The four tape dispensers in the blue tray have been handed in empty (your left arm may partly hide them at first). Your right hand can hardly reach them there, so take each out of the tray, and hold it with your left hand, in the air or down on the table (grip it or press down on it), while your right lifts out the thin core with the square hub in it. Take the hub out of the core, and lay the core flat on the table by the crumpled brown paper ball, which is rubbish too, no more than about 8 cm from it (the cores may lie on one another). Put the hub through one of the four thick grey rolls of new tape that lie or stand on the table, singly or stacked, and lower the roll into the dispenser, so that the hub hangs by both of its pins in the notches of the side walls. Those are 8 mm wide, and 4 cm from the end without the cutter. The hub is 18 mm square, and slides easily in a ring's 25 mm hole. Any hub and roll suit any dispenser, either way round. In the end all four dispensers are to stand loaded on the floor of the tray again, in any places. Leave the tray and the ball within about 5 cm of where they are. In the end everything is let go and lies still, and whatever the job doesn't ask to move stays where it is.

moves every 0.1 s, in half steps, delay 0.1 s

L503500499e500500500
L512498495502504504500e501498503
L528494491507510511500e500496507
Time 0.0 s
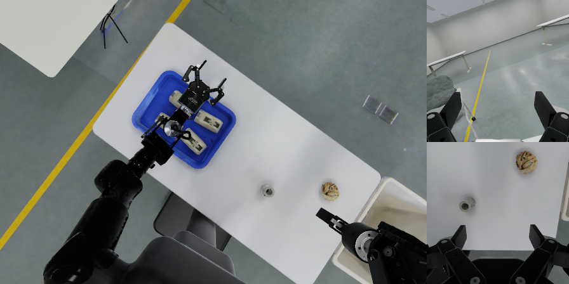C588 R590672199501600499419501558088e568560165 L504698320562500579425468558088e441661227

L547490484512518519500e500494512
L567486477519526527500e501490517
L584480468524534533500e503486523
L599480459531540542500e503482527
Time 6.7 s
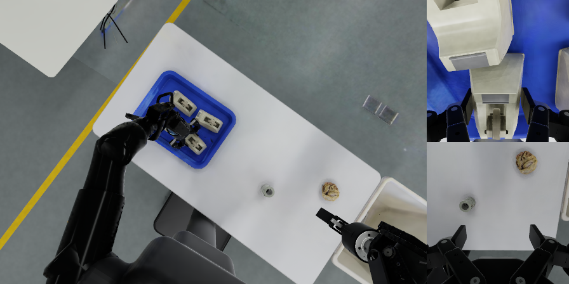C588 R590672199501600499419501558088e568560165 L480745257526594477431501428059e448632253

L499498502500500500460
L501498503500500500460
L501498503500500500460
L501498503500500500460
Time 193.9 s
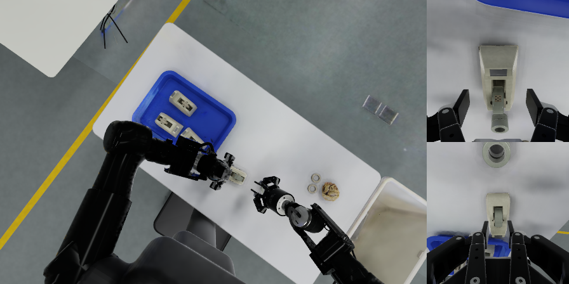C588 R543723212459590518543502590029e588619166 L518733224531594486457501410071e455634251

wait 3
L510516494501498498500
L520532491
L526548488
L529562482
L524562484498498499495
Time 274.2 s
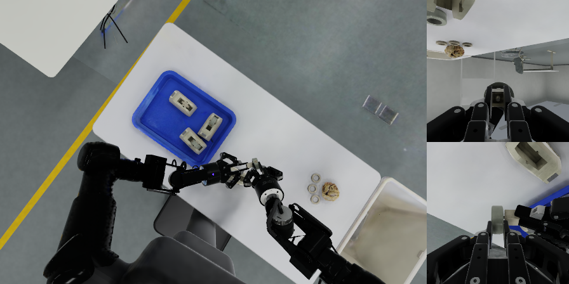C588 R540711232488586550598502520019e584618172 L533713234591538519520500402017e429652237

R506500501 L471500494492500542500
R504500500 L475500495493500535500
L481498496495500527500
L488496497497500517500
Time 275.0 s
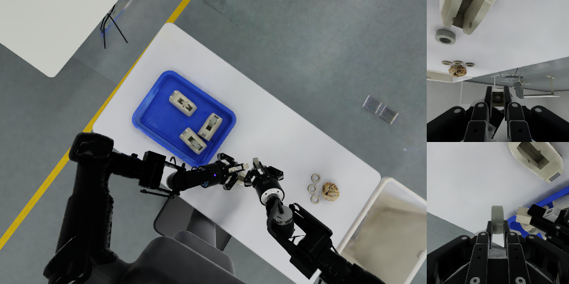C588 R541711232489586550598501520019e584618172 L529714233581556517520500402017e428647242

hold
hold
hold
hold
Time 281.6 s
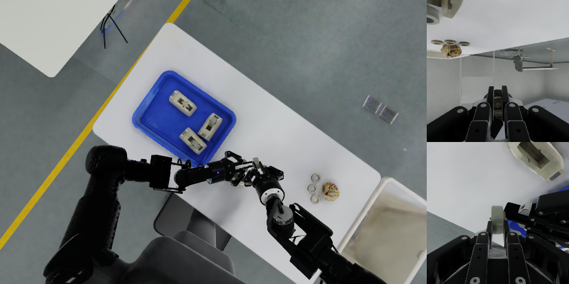C588 R541711232489586551598501519019e584616173 L538715235592535520521501402012e433655235

L497496498
L484494495
L471494494
L469494493
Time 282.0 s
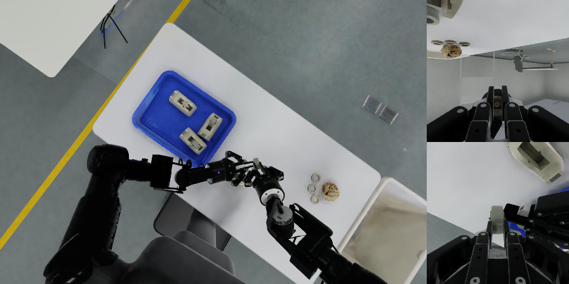C588 R541712232489586550598501520019e583616174 L538715235592535520521501402012e433654236

R498502499500494500490 L462494494500504504500
R498504496501490498490e494484510 L456496495500508512500
R495506492502484497490e494484510 L453496497501512517500
R494508490503482495490 L451496501502514520500
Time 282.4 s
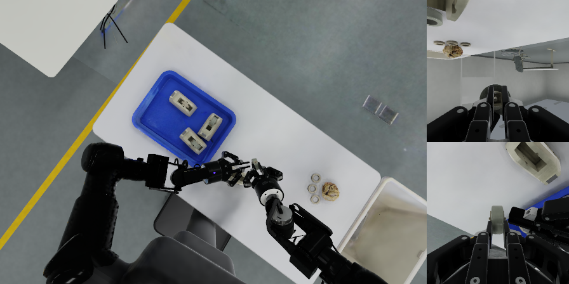C588 R540712231488586550598502522019e583615174 L534714235591536519520501402012e431653237

R493508489503480495490 L450494503503516523500e473444545
R491510488501478494490 L448494502503516523500e475440546
R489510487501476494490 L445494502502518524500
R488510486501476494490 L447494503502518524500
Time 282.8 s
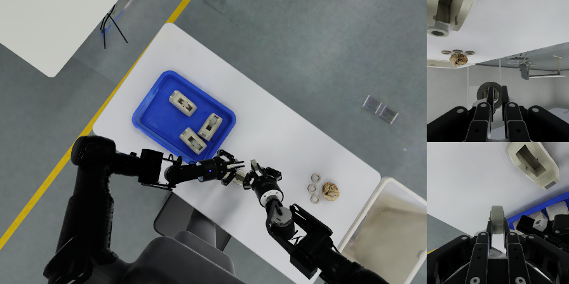C588 R539713230485586550596500529019e582614175 L529714235589543514514504401012e427647241

R489512484501476494490 L445494502504518525500
R489512484502474492490 L445496502503520527500
R487512483502474492490 L443496501504520528500
R489510484501476494490 L451496501504518525500
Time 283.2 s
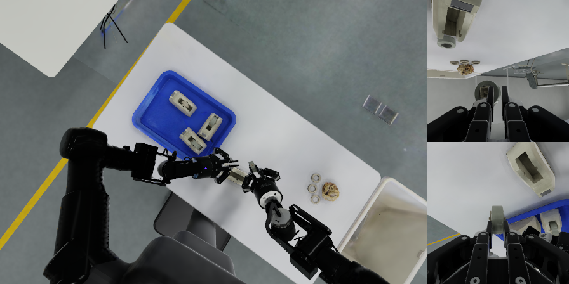C588 R538714228483586548592497539019e582613176 L523714236585553508505506400012e425640246

R485512482502472492490 L450502498503522530500
R484514479502468492490 L451510496504526537500
R485514482502472492490 L459510494504524533500
R483516478502468492490 L460518493504526540500
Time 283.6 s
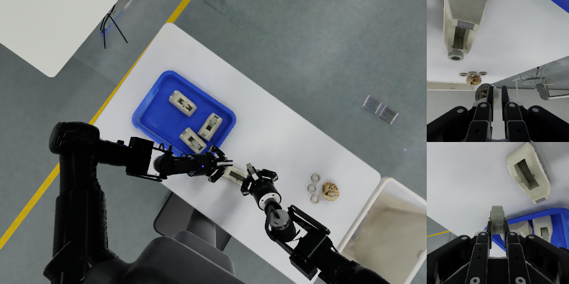C588 R537716227480586547588495547019e581613177 L518714236579561503497508400012e424635249

R481516477502464492490 L461524491505530543500
R485514482502470492490 L468522491505526535500
R483516481502466492490 L467524490504528540500
R484516479503464490490 L468528488505530543500
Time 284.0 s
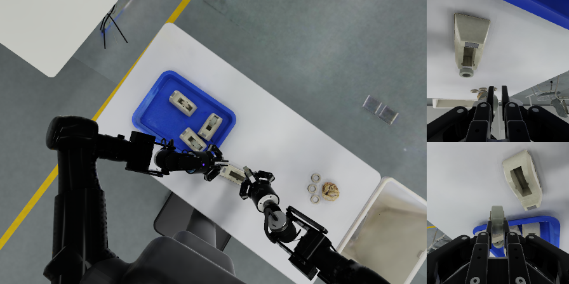C588 R535718224476586544580492559019e580613178 L514717235568573496485508402012e427630252

R487514483502470492490 L475522487504526537500
R485514482502470492490 L472524488504528540500
R485514482502468492490 L471526490504528540500
R487514483502472492490e498508499 L473524491504526537500
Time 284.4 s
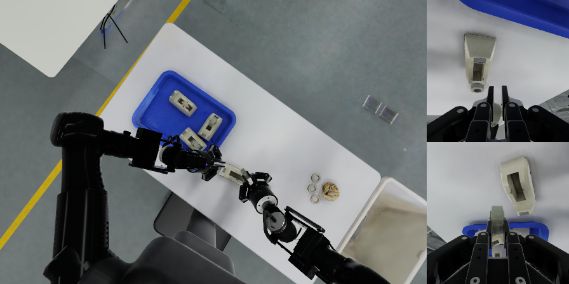C588 R533719222473587542572489569019e579612179 L511720234555583490473507404012e432627254

R487514483502470492490e499510497 L473524491504526537500
R487514483502472492490 L475524492505526535500
R486516480501472494490 L475522492505526535500
R489514484501476494490 L479518492503522530500
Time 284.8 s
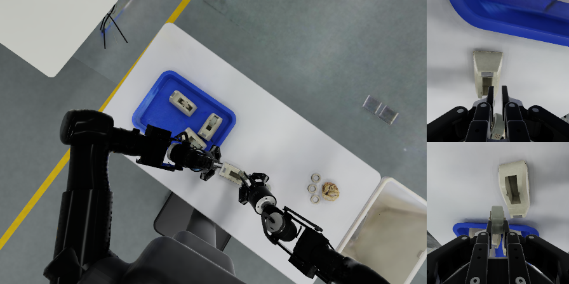C588 R532720221471587540563486576019e578613179 L508723232542590487463504407012e438625255

R490516482501478494490 L484514495503516523500
R491516483501478494490 L489508496502510515500
R490516485501478494490 L493506496502506508500
R490516485500480496490e503516495 L497502498501504505500
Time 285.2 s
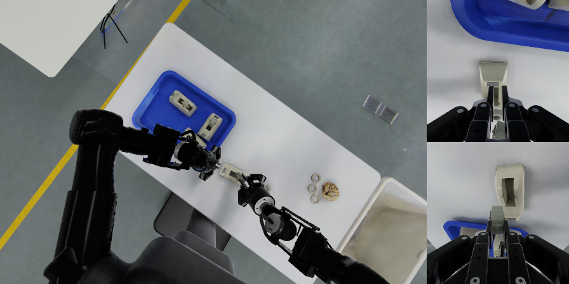C588 R531722219470588537556485581019e578613180 L507725232534593486458502409012e442624256

R491514488502482497490e504518493
R493514489502486497490
R495514492502488497490
R497514493502490497490
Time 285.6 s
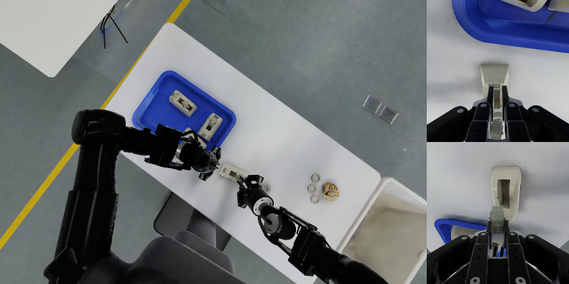C588 R530723218468588535550484585019e577614180 L506725232531594486456501410012e443624256

R499514495501492498490
R496512495501492498490
R499510495e507518488
R498510496e510520487
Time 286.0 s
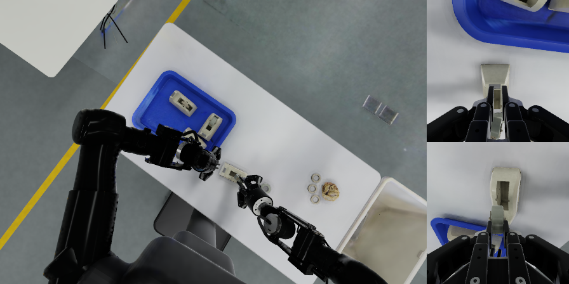C588 R530724217467588534546483587019e577616179 L506725232531594486456501410012e443624256

R498510496
R503510499
R503510499
R502510501
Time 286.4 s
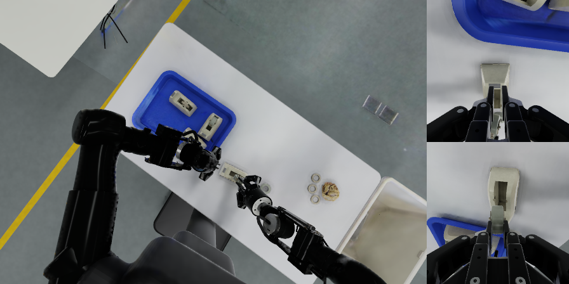C588 R529725217467588534545483588019e578617179 L507725232531594486456501410012e443624256

R502510501
R502510501501500498490
R502510501e507520488
R500510500e508520486
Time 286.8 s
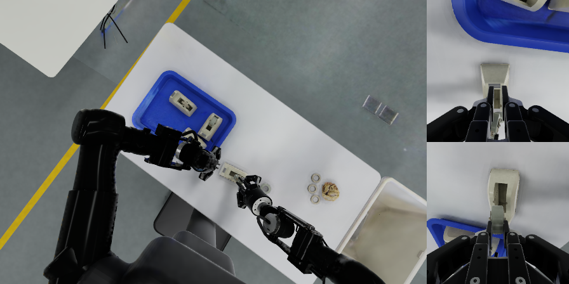C588 R529726217467588534545483588019e578618178 L506725232532594486456501410012e443624256

R500510500
R503508499
R504506500
R504504500
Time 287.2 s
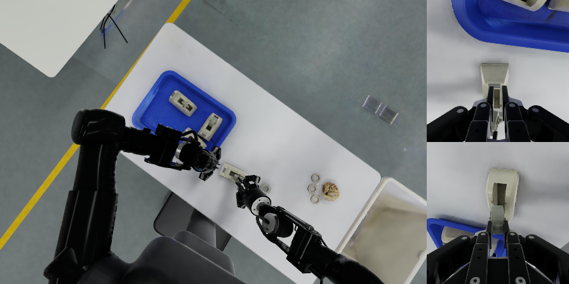C588 R529727217467588534544483588019e578620178 L507725232532594486456501410012e443624256

R504504500
R503502502
R503502502
hold
